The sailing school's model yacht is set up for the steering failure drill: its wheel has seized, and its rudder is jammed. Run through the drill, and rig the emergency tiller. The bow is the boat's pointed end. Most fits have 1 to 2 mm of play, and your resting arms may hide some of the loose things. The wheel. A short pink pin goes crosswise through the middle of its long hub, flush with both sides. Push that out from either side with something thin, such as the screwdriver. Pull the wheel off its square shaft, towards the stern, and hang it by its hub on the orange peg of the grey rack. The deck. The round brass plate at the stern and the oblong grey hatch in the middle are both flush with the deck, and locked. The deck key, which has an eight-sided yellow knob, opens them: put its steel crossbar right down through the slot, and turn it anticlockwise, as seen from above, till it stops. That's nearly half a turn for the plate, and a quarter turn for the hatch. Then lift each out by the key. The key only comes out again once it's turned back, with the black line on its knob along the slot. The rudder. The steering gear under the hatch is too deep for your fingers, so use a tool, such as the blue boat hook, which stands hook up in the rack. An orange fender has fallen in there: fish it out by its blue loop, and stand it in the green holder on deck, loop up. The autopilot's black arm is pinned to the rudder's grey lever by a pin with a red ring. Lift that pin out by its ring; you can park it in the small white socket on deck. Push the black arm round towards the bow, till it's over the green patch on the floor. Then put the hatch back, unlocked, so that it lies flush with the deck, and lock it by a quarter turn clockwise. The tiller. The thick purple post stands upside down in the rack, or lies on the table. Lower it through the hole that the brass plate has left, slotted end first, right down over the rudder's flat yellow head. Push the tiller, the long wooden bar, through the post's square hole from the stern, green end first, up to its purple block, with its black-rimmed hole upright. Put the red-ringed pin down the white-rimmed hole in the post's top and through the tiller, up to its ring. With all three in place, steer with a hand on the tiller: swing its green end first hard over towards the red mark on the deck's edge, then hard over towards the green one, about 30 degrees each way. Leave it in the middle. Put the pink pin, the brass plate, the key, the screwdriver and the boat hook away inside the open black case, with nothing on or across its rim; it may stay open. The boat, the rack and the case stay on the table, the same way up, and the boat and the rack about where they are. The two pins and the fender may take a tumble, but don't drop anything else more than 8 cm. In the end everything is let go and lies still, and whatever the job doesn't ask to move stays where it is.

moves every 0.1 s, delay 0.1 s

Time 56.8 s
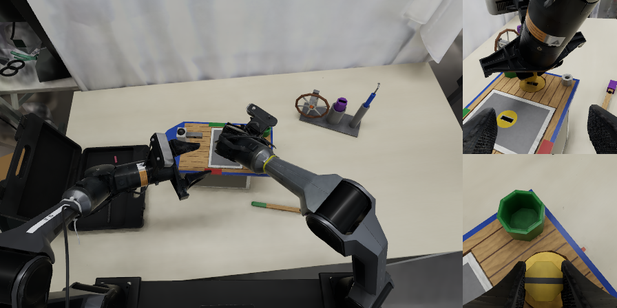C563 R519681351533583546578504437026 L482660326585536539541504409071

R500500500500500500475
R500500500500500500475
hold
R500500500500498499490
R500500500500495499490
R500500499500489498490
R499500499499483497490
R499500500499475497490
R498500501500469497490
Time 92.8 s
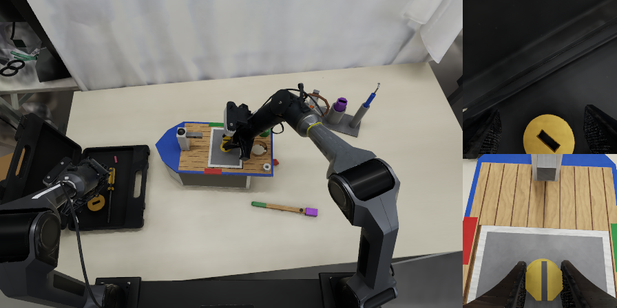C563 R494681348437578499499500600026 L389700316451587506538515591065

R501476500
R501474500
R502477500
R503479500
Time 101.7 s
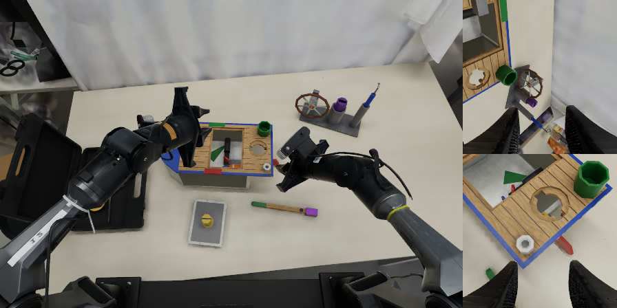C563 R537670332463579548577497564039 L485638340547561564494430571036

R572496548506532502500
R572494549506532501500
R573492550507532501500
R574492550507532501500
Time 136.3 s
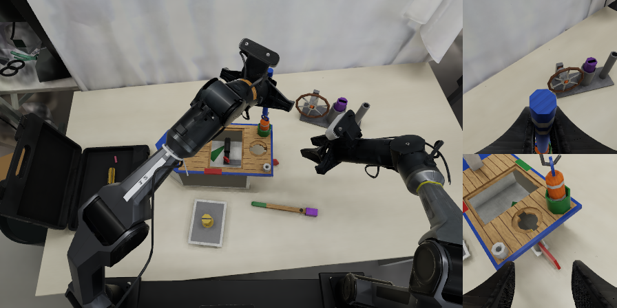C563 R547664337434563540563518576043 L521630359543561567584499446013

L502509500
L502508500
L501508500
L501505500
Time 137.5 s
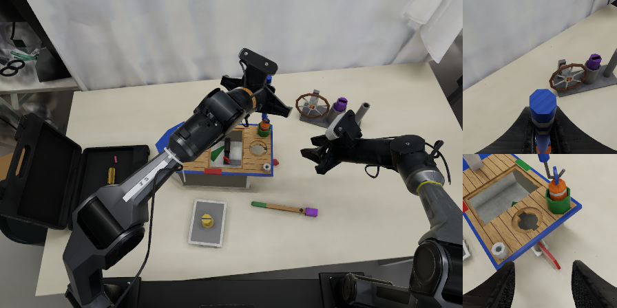C563 R547664337434563540563518576043 L521635360542560568585499447013

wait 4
L499500499
hold
L499501498
L499501497
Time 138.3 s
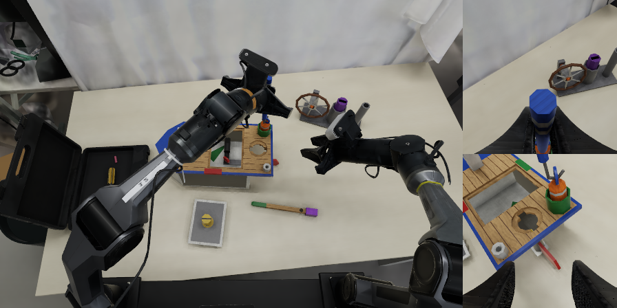C563 R547664337434563540563518576043 L521635360543560568585499447013

L498502497
L498503497
L497503497
L497504497
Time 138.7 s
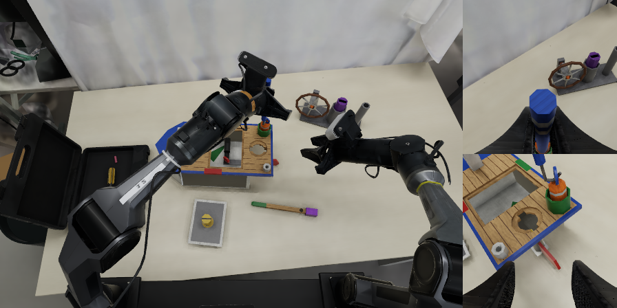C563 R547664337434563540563518576043 L520635358543560568585500447013

L497503496
L498503496
L497503495
L496503495
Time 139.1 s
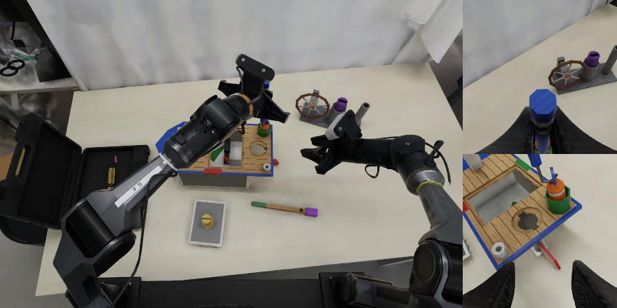C563 R547664337434563540563518576043 L519636357543560568585499447013

L495503493
L494502492
L495501492
L495500493
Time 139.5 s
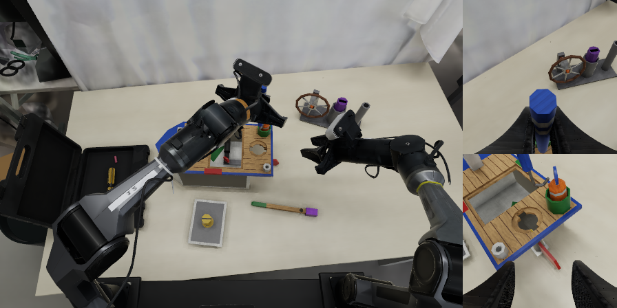C563 R547664337434563540563518576043 L518636355543560568585500447013

L497500496
L498500498
hold
hold
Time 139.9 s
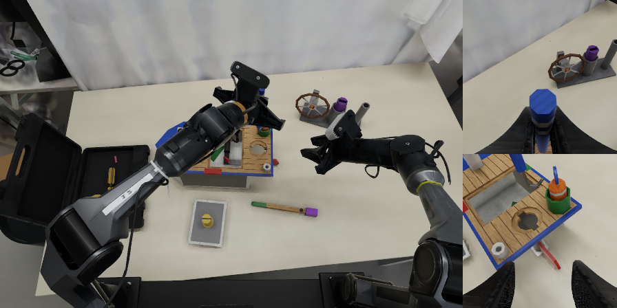C563 R547664337434563540563518576043 L517636353543560568585500447013

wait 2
L494501499
L488500499499499501490
L475500496498498501490
L464500492497498502490
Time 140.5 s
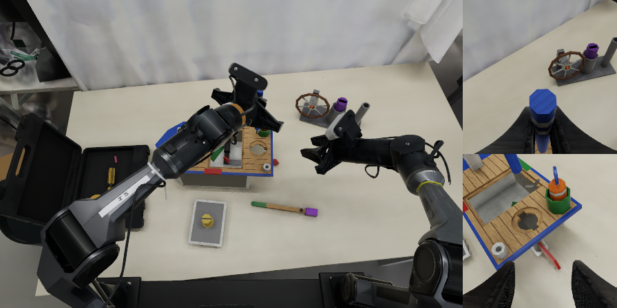C563 R547664337434563540563518576043 L515636352542560568585500447013

L458504491497498502490
L459506490497498502490
L465508490497499501490
L469510491498499501490
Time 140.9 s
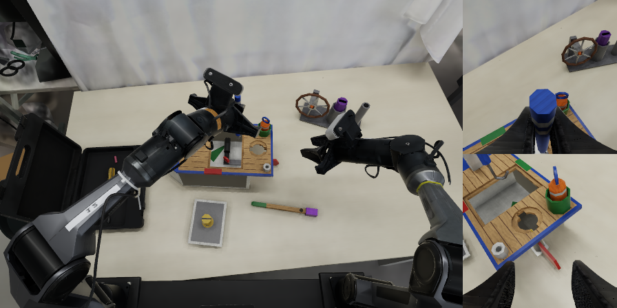C563 R547664337434563540563518576043 L502637348539563567586500449013

L474511493
L479513495498499501490
L484514497
L488516498
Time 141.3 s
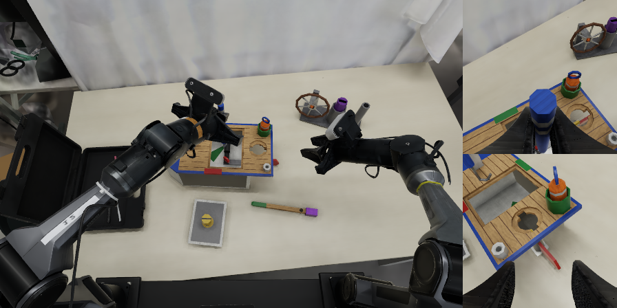C563 R547664337434563540563518576043 L494640345538565566587500450013

L492518499
L496519501
L498515502
L498511502
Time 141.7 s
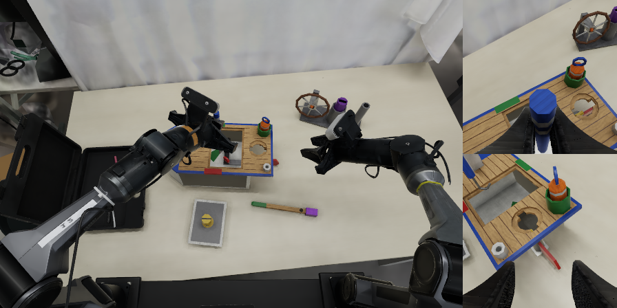C563 R547664337434563540563518576043 L491646343538566565587500450013

L498507502
L498504503
L498502503
L498502503
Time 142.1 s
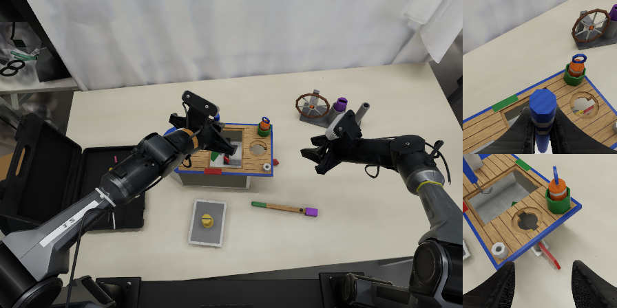C563 R547664337434563540563518576043 L491647343539565565586499450013

L498502503
L498502503
L498502502
L499502501
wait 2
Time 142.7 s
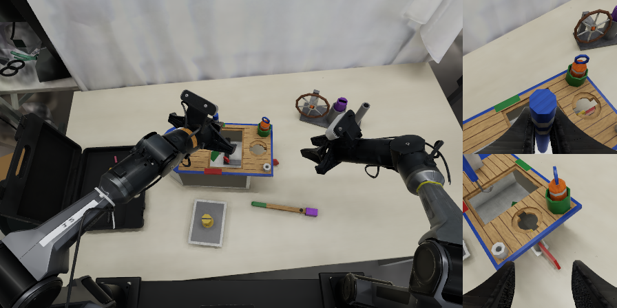C563 R547664337434563540563518576043 L491647344538565566587499450013

hold
L501506500
L501511500
L501522500
L502532500
L502539500
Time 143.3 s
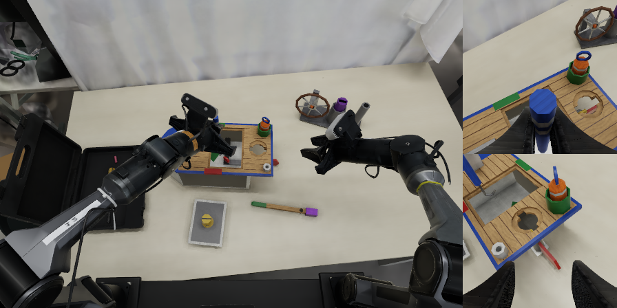C563 R547664337434563540563518576043 L491653344538565566587499451013

L502542500
L502541500
L503539500
L503530499500500500490
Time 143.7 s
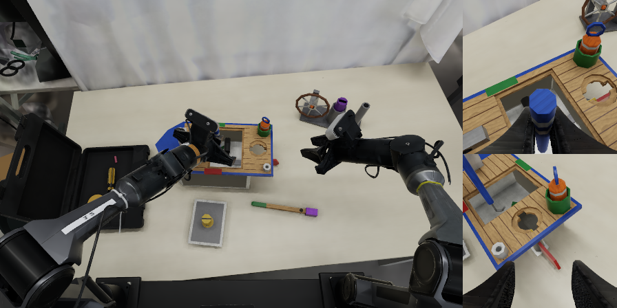C563 R547664337434563540563518576043 L490666344537566566587499451013

L502521499
L502511499
L502505498
L501502498
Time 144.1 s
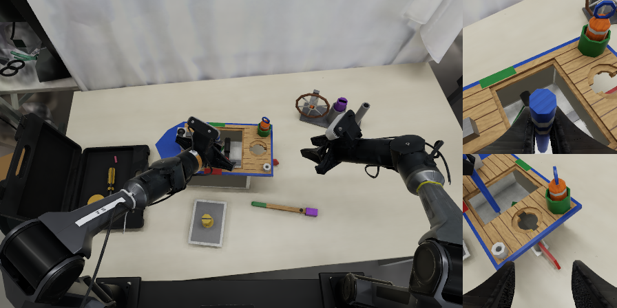C563 R547664337434563540563518576043 L490672345537565566587500451013

L501502498
L502501499
L502501501
L503501504
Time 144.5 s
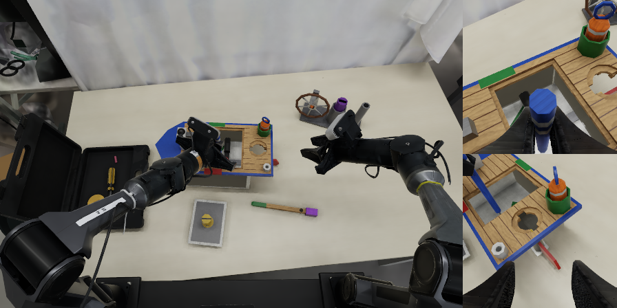C563 R547664337434563540563518576043 L490672344537565566588499452013

L504500507
L506496509
L506493510
L507491510502499499490
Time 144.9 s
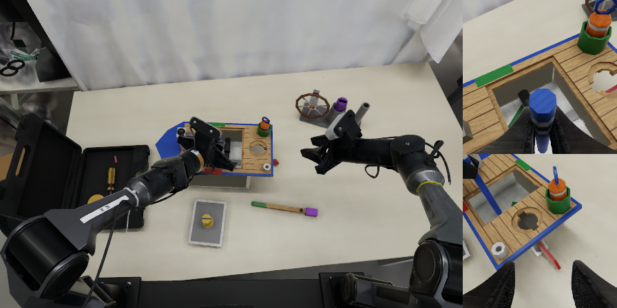C563 R547664337434563540563518576043 L491674345537566565587500451013

L507490509
L506490508
L505490508
L504491507
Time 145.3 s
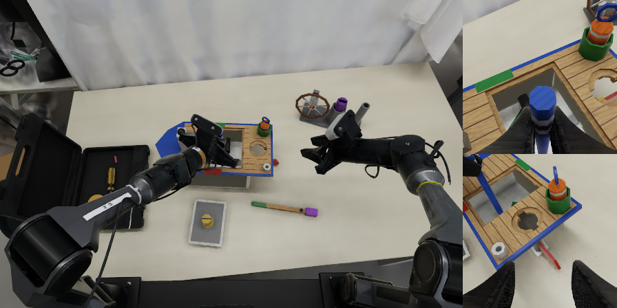C563 R547664337434563540563518576043 L492673347536566566588499452013

L504491507
L504492506
L502494504
L501496503
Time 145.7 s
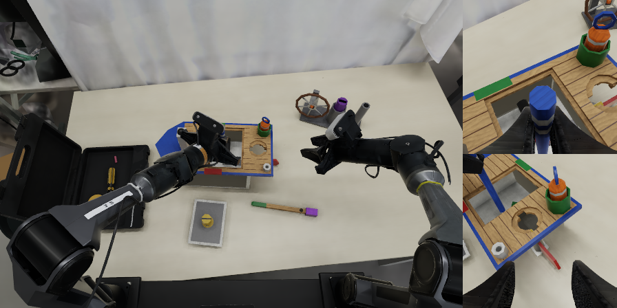C563 R547664337434563540563518576043 L493672348537565566587499452013

L500496503
L500496503
L500497502
L499499501
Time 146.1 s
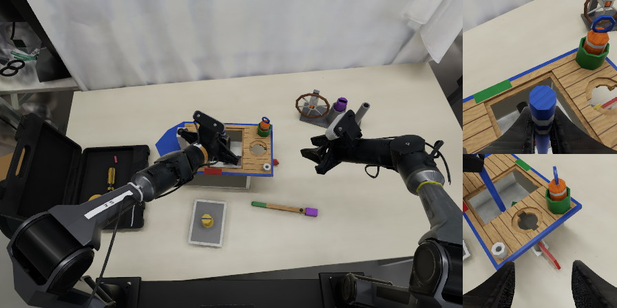C563 R547664337434563540563518576043 L494671348537565566587499451013

L499500501
hold
hold
hold
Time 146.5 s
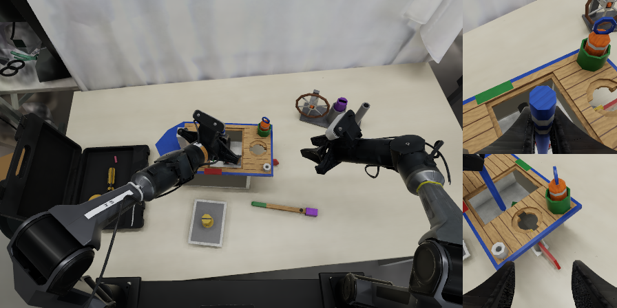C563 R547664337434563540563518576043 L493671348537565567588500452013

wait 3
L500501499501501499490
L500501499502501498490
L500501499502501498490
L500503498
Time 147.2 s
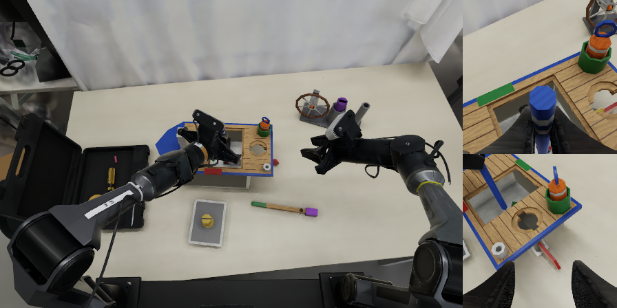C563 R547664337434563540563518576043 L493670349537563568588500452013

L500503498
L500503498
L499503497
L499503498
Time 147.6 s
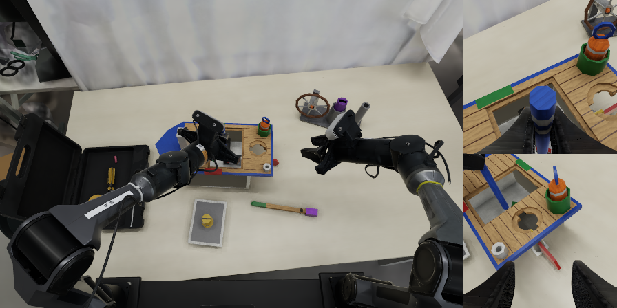C563 R547664337434563540563518576043 L494670349538562568587499451013

L499499499
L500496500
L500492500
L500487500
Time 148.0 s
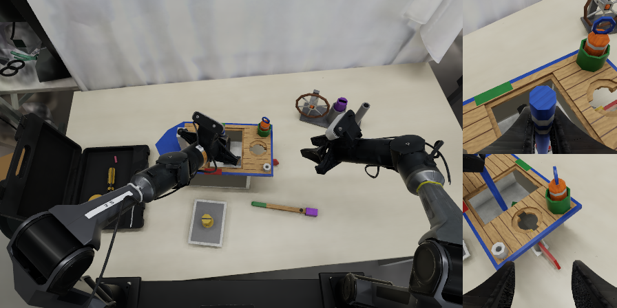C563 R547664337434563540563518576043 L493671348538563567587499451013

L500482501
L500478502
L500471502
L499467502502499499490
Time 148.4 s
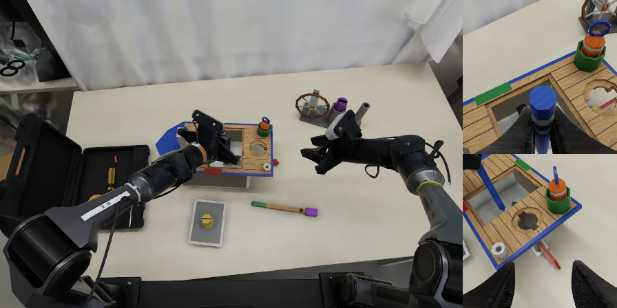C563 R547664337434563540563518576043 L493669348539564567587499451013

L499458501
L500452500
L500449500
L500448499
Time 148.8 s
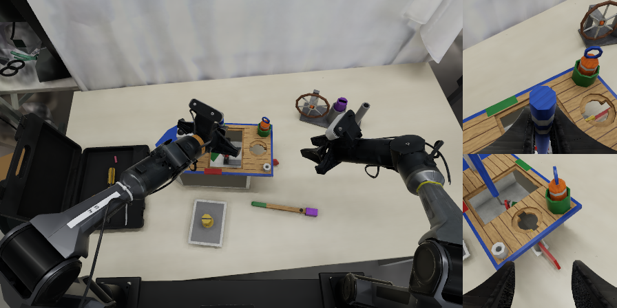C563 R547664337434563540563518576043 L493657348538563567587499451013

L499449498
L499449498
L500452497
L501455496
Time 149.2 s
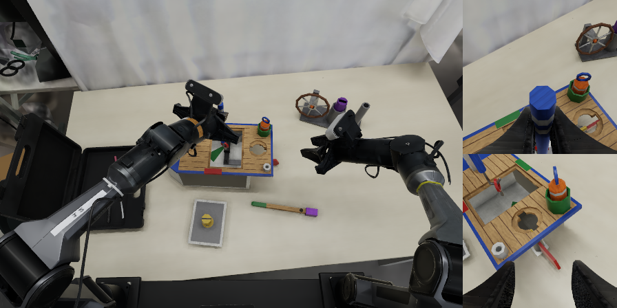C563 R547664337434563540563518576043 L494643349538563568587499451013

L509463492501499500490
L517470488501498500490
L530479483500495499490
L537487481500493499490
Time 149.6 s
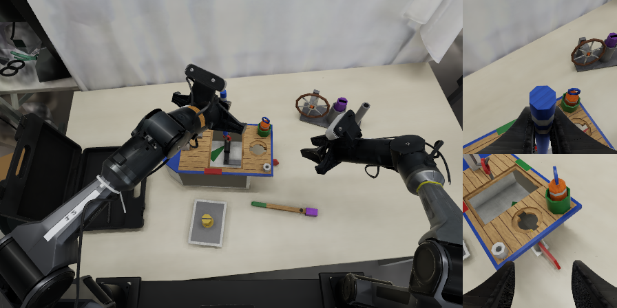C563 R547664337434563540563518576043 L497631347537562569588499453013

L540492480500492500490
L539493480500492500490
L535494482500492499490
L531495482500492499490
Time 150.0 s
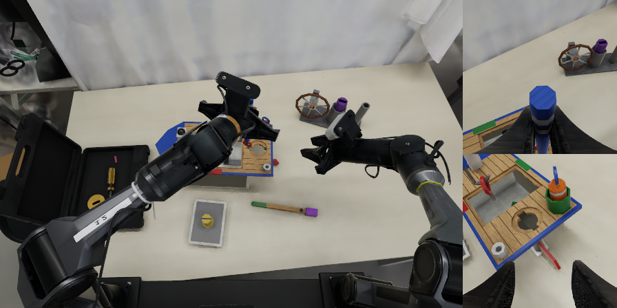C563 R547664337434563540563518576043 L513629340532563571592499460013

L525498484500493499490
L520501485500494500490
L513504486500495500490
L509506487501496500490
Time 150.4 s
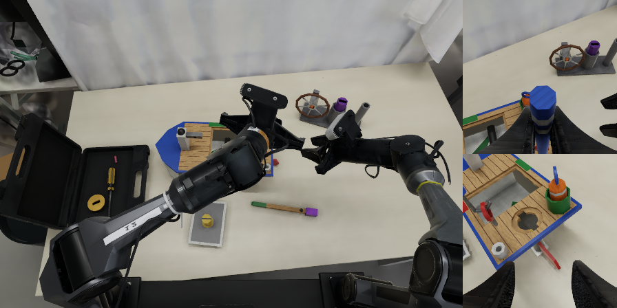C563 R547664337434563540563518576043 L520631336528563572594499465013

L505506489501497500490
L504507491
L502507493500498501490
L501506494
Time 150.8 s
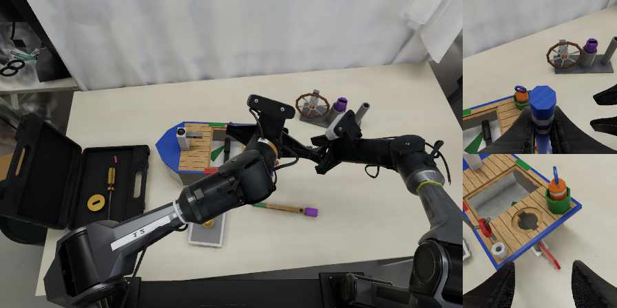C563 R547664337434563540563518576043 L522632332526563573595499467013

L500504495
L500503497
L500501498
L499500498
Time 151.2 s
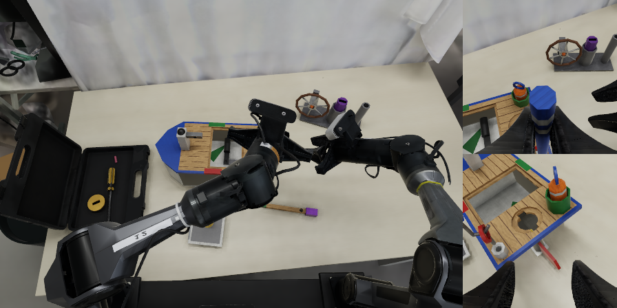C563 R547664337434563540563518576043 L523634331526563573595498468013

hold
hold
hold
hold
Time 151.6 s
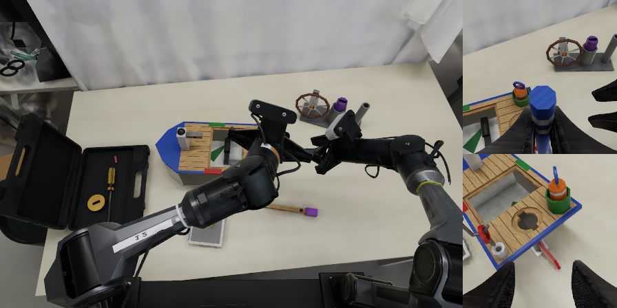C563 R547664337434563540563518576043 L523634331525563574595499468013

hold
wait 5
L500501500
L500502500
L500503501
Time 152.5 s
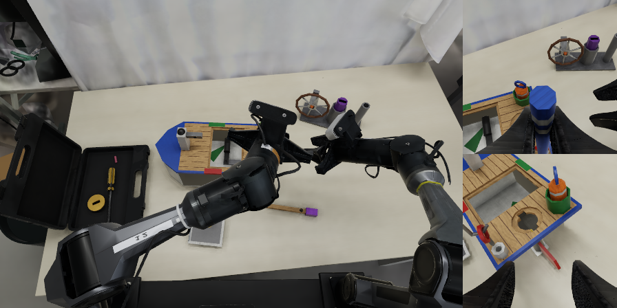C563 R547664337434563540563518576043 L523634331524563574595500469013

L500504502
L501504502
L501503502
L501500502
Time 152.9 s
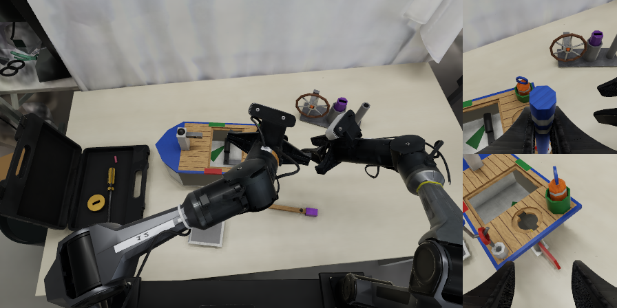C563 R547664337434563540563518576043 L522637331523564573595501469013

L501498502
L502496501
L502495501
L501496501
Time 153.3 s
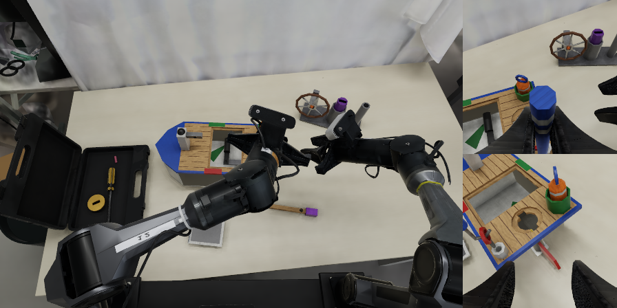C563 R547664337434563540563518576043 L522638331523564573595501469013

L501498501
L501501501
L500504501
L500507500
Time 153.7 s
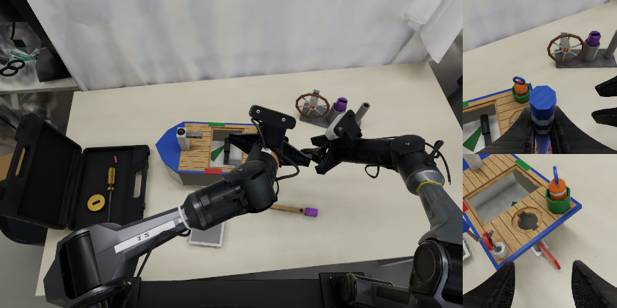C563 R547664337434563540563518576043 L523638331525563574595500468013

L500509500
L501510500
L501511500
L501509500
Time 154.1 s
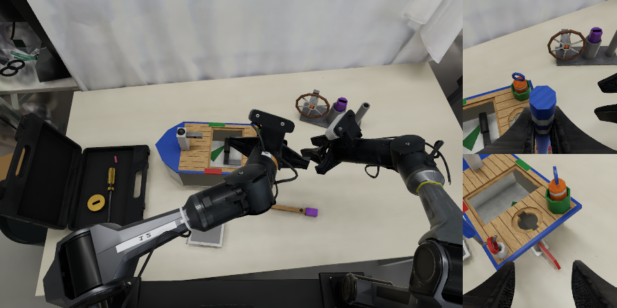C563 R547664337434563540563518576043 L523641331524563574595500469013

L501507500
L501504500
hold
hold
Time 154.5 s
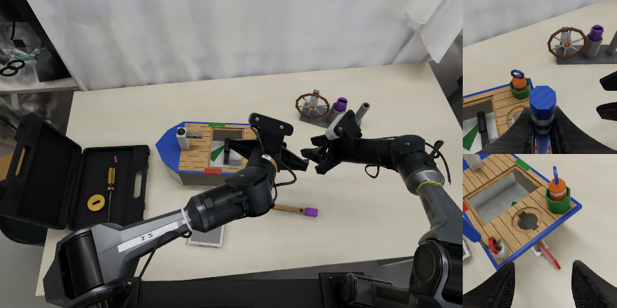C563 R547664337434563540563518576043 L523643331525563574595500469013

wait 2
L500500499
hold
L499501497
L499501496
L499501495
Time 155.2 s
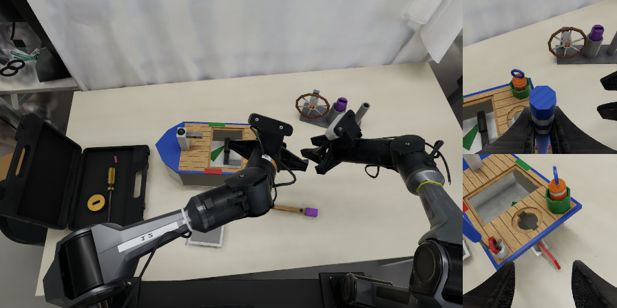C563 R547664337434563540563518576043 L523644331524563574595500469013

L499501494
L499502494
L499502494
L499502494
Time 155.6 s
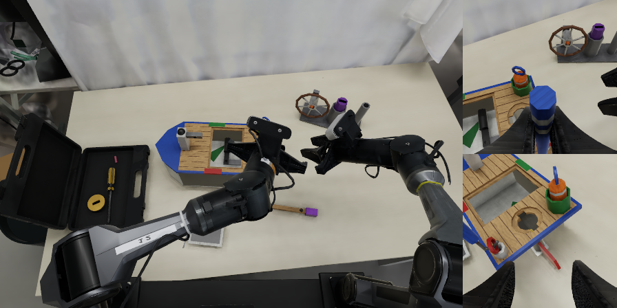C563 R547664337434563540563518576043 L522644330524563574595500469013

L499503493
L499503493
L499502492
L498501490
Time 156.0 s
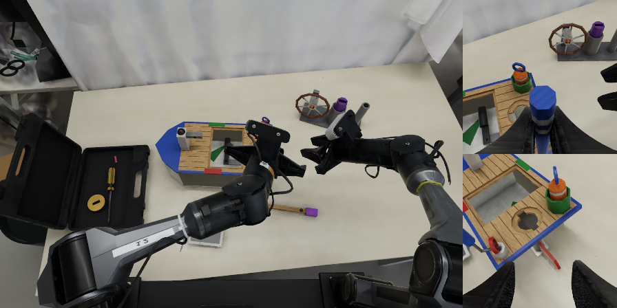C563 R547664337434563540563518576043 L521645328524562574595500469013

L497500488
L497500489
L496499490
L496499494
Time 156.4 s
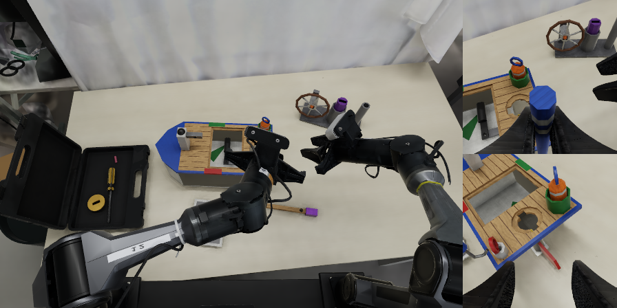C563 R547664337434563540563518576043 L521645325525563574595499468013

L497500496
L497500498
L497500498
L498500499
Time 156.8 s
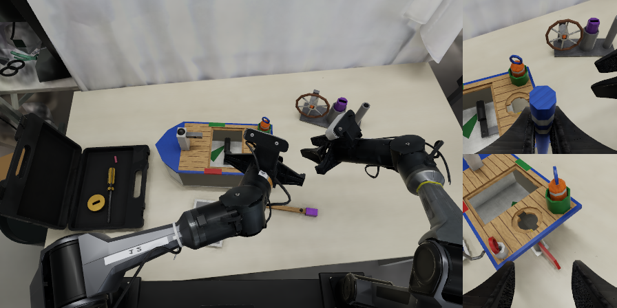C563 R547664337434563540563518576043 L521645324526562574595499468013

L498499499
L498499499
hold
hold
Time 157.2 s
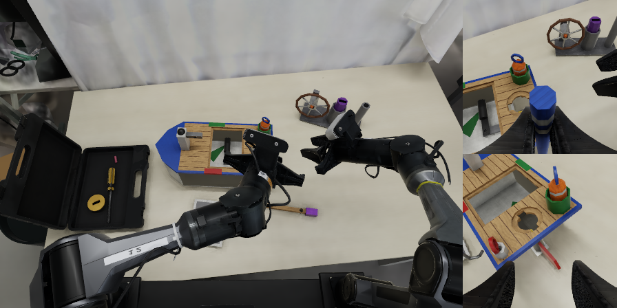C563 R547664337434563540563518576043 L520645324525563574595500469013

hold
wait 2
R494503495500498499500 L495497502500499500490
R489505490500496499500 L490495504500497500490
R478512477501493497500 L478490508500494500490
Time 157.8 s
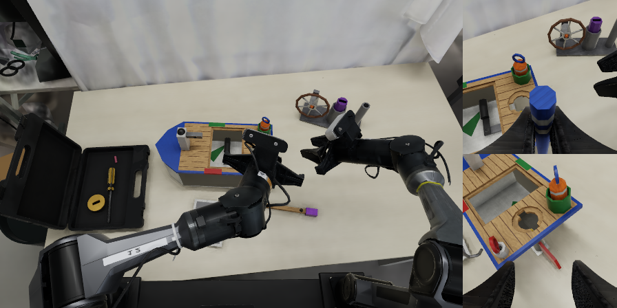C563 R547664336433564539562519576043 L520645324524563574595500469013

R468517467501489496500 L468487511500492500490
R461520461502487495500 L461485514499489500490
R459521459502486495500 L458484515499488501490
R459521459503487495500 L461489518499489501490
